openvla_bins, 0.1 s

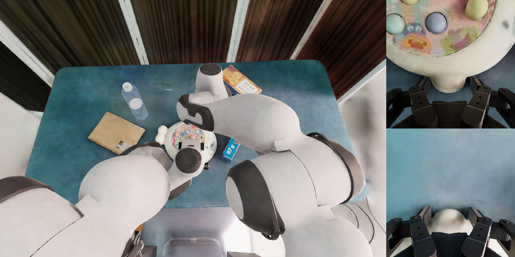R 44 -33 951, -4 49 87, 91 38 -18, 59. L -5 161 864, 2 23 97, 100 2 -3, 62. Camera 869, -2 -41 -91

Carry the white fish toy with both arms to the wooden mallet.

128 128 128 128 128 128 172 128 128 128 128 128 128 182
